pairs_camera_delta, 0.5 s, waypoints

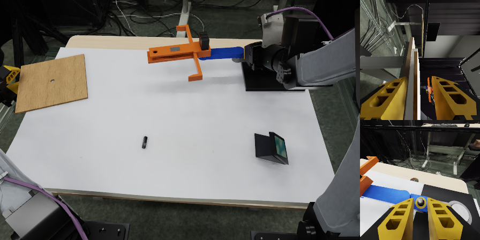R 205 -197 699, -24 -45 86, 96 -22 15, 20. L -496 -135 786, 56 -68 47, -2 -58 -81, 40. Camera 556, -3 -58 -81

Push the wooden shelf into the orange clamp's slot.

R: position x=-11 y=-40 z=-66 rotation rx=+6.9 ry=+0.2 rz=-0.5 grip=+3 | L: position x=+8 y=-11 z=+14 rotation rx=-1.2 ry=+1.2 rz=-1.0 grip=+1
